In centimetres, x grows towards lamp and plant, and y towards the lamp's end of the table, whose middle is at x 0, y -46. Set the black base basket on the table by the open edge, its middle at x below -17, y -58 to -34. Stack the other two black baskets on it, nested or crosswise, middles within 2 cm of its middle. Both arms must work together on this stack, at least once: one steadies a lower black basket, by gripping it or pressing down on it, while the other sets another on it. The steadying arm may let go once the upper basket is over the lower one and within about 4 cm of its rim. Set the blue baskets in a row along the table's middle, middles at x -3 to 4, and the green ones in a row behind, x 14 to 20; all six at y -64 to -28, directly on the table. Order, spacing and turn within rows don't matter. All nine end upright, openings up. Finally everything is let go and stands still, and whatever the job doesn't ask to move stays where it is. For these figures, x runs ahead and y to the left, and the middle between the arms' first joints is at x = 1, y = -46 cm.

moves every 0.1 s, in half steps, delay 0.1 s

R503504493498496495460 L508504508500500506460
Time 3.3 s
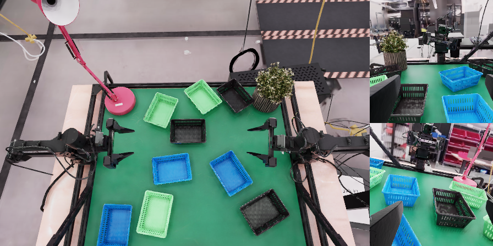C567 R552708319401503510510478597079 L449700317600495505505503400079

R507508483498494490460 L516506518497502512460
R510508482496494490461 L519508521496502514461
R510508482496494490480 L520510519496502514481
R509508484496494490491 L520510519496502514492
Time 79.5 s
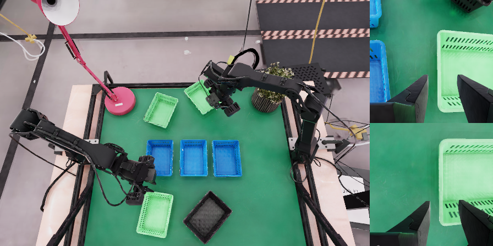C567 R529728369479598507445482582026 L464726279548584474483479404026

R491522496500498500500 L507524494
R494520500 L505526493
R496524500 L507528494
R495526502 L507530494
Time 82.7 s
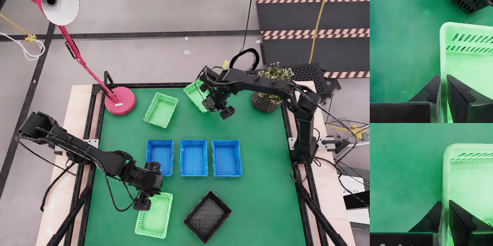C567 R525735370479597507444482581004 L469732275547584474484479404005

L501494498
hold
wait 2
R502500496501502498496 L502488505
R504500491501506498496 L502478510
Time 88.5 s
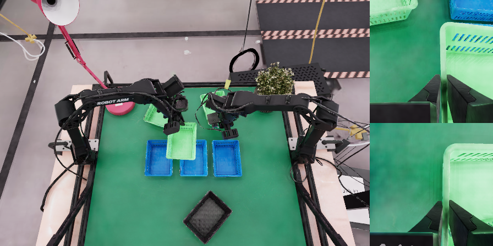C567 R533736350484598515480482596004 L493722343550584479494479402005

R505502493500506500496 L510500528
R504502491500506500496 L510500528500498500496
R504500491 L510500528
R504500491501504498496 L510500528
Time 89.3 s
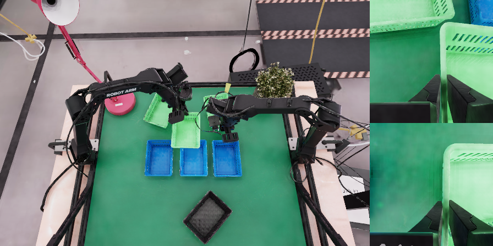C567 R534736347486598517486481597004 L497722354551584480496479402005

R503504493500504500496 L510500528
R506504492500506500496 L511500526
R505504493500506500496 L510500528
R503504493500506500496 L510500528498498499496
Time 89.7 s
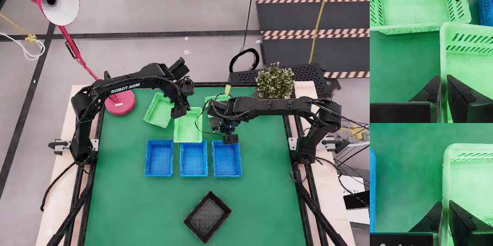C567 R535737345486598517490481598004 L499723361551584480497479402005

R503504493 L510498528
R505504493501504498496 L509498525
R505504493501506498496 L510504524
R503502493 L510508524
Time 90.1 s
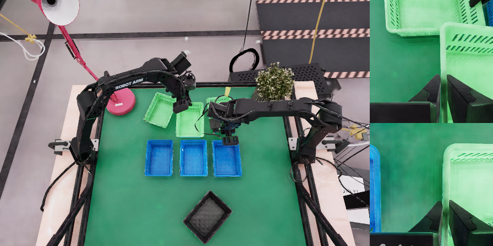C567 R536737344487597518492481598004 L501722365551584480498478402005

R503504493500506500496 L511512526500498500496
R505504493 L511510526
R505504493500506500496 L509510525
R506504492 L508510527
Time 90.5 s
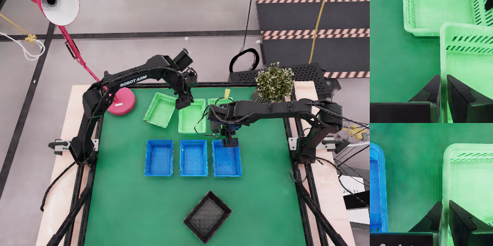C567 R536738343488597519496481598004 L503725371551584481499478402005

R504504491500506500496 L511510526
R502504494 L507508518
R502504496 L504516506
R503504499 L499526502
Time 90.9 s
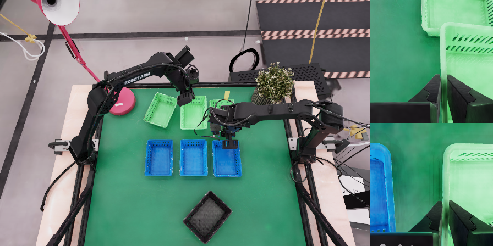C567 R537739341488597519499481598004 L504727375551584481499478402005

R503504499 L500532500
R503504499500502500496 L500532500
R502504496 L501530498
R502504496 L500532500
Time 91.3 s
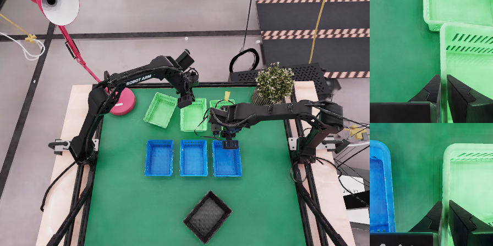C567 R537739341488597519499480598004 L504733375551584481499478402005

R502504496500502500496 L500532500
R501504498 L500522500
R503506499 L500520500
R502510494498504499496 L498524499
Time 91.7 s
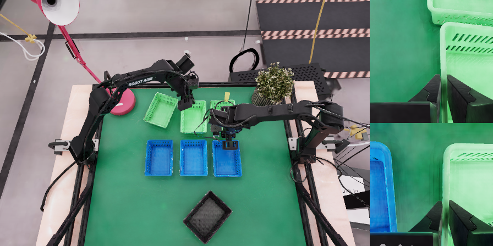C567 R537740341488597520500480598004 L505738375551584481499478402005

R504512495 L498528499
R503510497500502500523 L500516500500498500523
R503508497501500498523 L500508500500498500523
R503502499499500497517 L498502499500500500517
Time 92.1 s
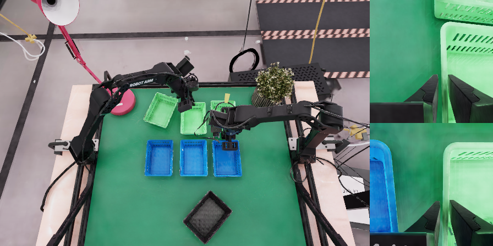C567 R537741341489597520502480598016 L504741375551584481499478402016

R501498498 L500498500
R502486494 L495486502
R505476493 L491476505
R502472494 L491476505
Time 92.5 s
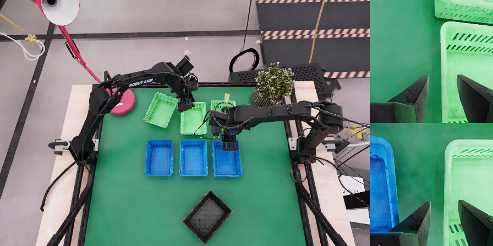C567 R538739340490597520501480598026 L503739375551584481499478402026

R502474494 L491476505
R503474493 L491474505
R503470493 L491472505
R504468495 L491470507
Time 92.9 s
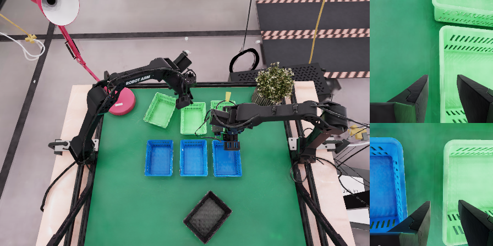C567 R538735339489598520501480598026 L502735376551584481499478402026

R504468495 L489472506
R503470493 L489470506
R503474493 L491476505
R507476494500502500524 L495486502
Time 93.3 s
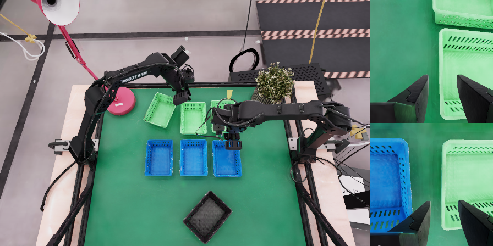C567 R539729338489598519501481598026 L500729378551584481499478402026

R509480495500502500524 L500494500
R508480497500500500514
R506482496
R505484498
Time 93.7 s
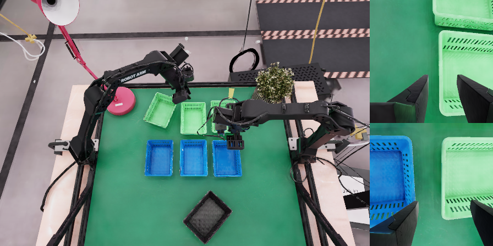C567 R540724337489598519502481598049 L500728378552584481499478402026

R505486498
R505488498
R505488498
R503488497
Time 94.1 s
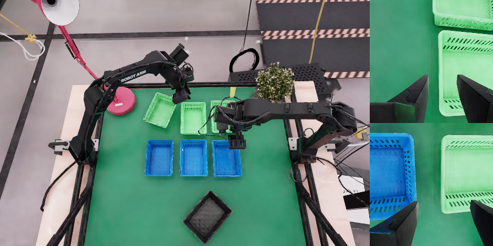C567 R541722336489598519502481598049 L500728378552583481499478402026

R503488499
R503490497
R505490498
R504490500
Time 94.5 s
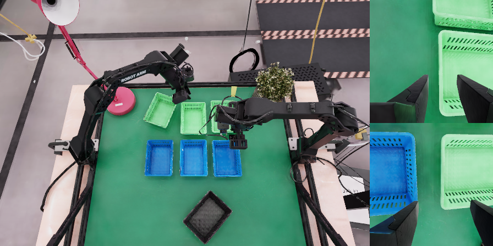C567 R542720335489598519501481598049 L500728378552583481499478402026

R504490500
R503490497
R503490497
R504490500
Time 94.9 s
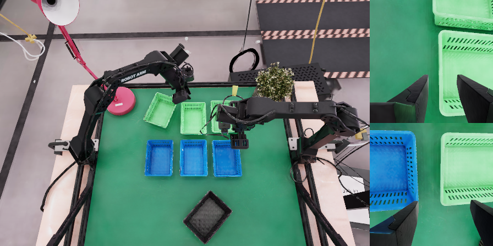C567 R543718335489598519501481598049 L500728378552583481499478402026

R504490500
R503494499
hold
hold
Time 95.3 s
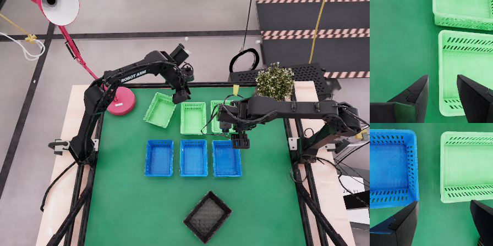C567 R543717335489598519501481598049 L500728378552583481499478402026

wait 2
L490500504500504500500
L478498510500506500500
L471500512500510500500
L479500509500508500500
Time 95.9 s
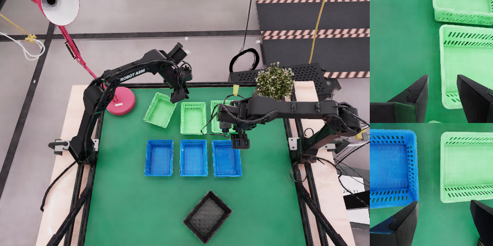C567 R543717335489598519501481598049 L496728380551584479496478403026

L480498507500508500500
L476496510500508500500
L473498512500510500500
L473496512500510500500
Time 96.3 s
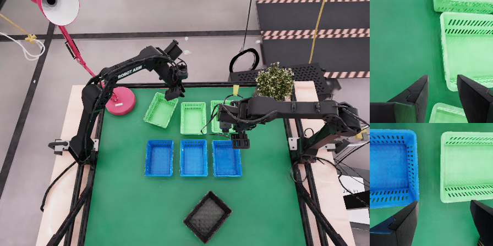C567 R543717335489598519501481598049 L492727381550584476491478403026

L474498511500510500500
L474498511500510500500
L474498511500510500500
L484498508
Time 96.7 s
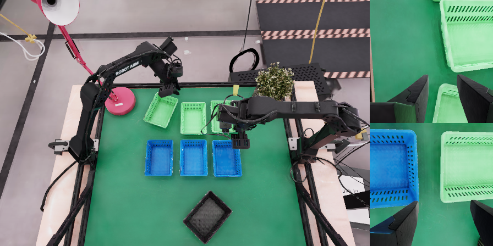C567 R543717335490598519501481598049 L486727384548583472483478404026

L484500506500506500500
L479500509500508500500
L475498509500510500500
L476498510500508500500
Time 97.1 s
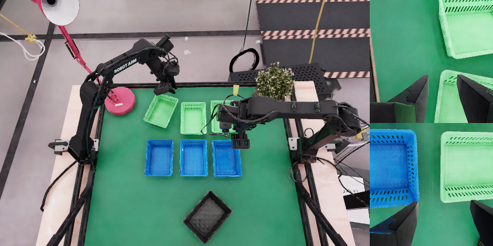C567 R543717335489598519501481598049 L483727386546583470479478405026

L482498507500508500500
L484498508500506500500
L484498508500506500500
L484500506
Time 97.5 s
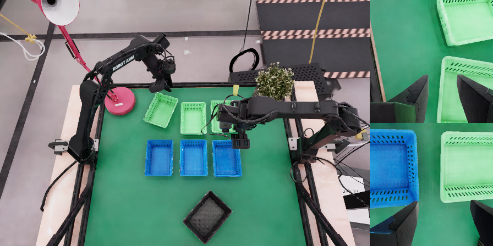C567 R543717335489598519501481598049 L478726388545583468474478406026

L487500505500506500500
L490498504
L492498503501504498500
L490500502500504500500
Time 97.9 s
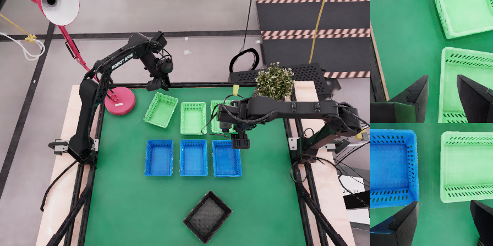C567 R543717335489598519502481598049 L476726388544583467472478407026

L491500505
L492498503500504500500
L492500503
L491500505500504500500
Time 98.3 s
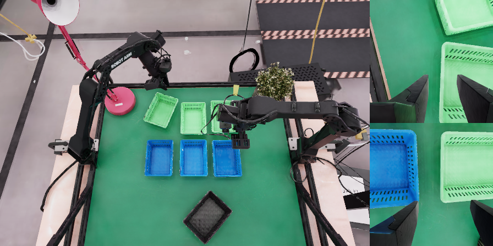C567 R543717335489598519502481598049 L474726389543583466470477407026

L492500503
L492500503500504500500
L491500505
L490498504500504500500
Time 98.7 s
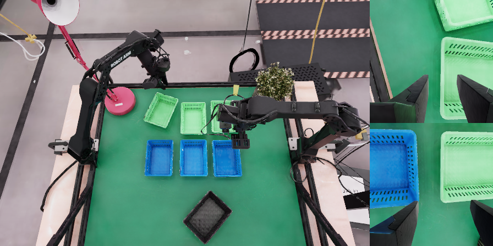C567 R543717335489598519502481598049 L472726390543583465468477408026

L490498504
L495500502
hold
hold
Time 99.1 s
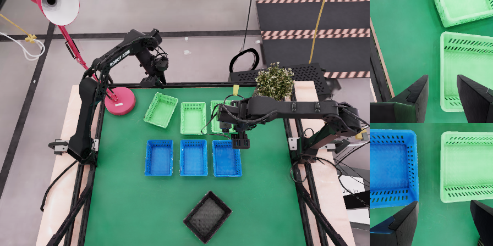C567 R543717335489598519502481598049 L471726391542583464466477409026

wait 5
L500510496500502500500
L500522489
L501524487
L503524488
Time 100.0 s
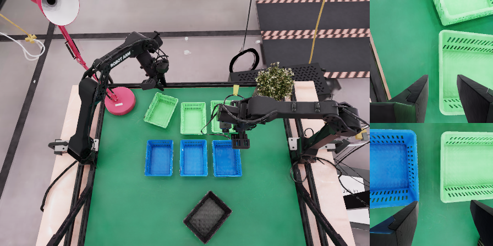C567 R543717335489598519502481598049 L471729389542583463465477409026

L506526492501502498500
L508528490
L507528490
L506526492
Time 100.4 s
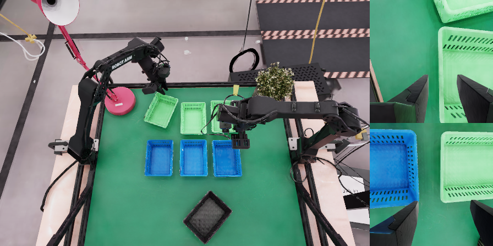C567 R543717335489598519502481598049 L472734387542583463464478409026

L506524492
L504514495
L504514495
L504516495
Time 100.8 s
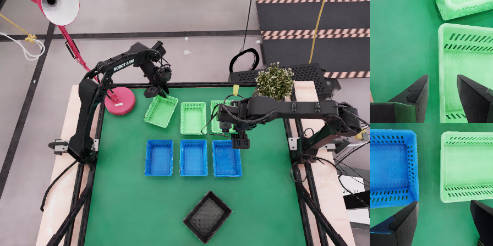C567 R543717335489598519502481598049 L473738386542583463464478409026

L505518493
L507516494
L503512497
L502506496500500500474
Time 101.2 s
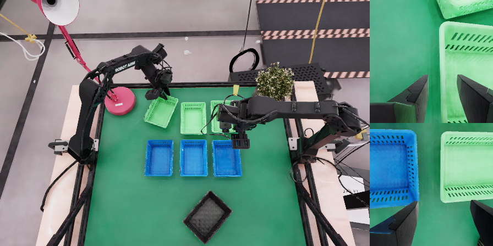C567 R543717335489598519502481598049 L474741385542583463464478409026

L501504498500500500474
L500502500500500500485
L502502501
hold
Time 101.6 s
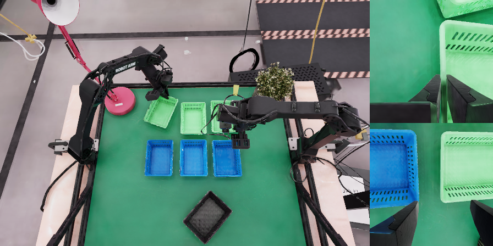C567 R543717335489598519502481598049 L474741384542583463464478409005

L502500501
L500488500
L500476500
L500470500
L500468500
L500482500
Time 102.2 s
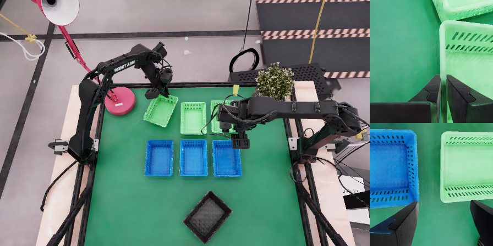C567 R543717335489598519502481598049 L474737384542583463464478409005

L500492500
hold
hold
L496500494500494500496
L492500488499486502496
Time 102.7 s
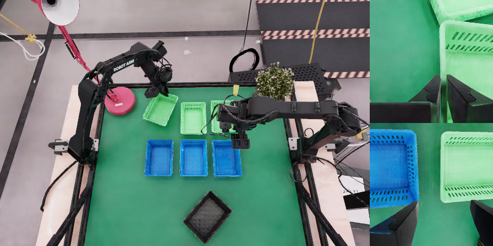C567 R543717335489598519502481598049 L474736384542583464465478409005

L488500482499478502496
L485500479500472500496
L486500481500474500496
L486506481500476500496
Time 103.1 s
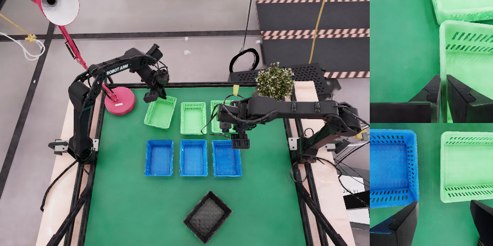C567 R543717335489598519502481598049 L471736380547583472482478404005

L488510482501478498496
L487516479500478500496
L491510485500484500496
L495514491500490500496
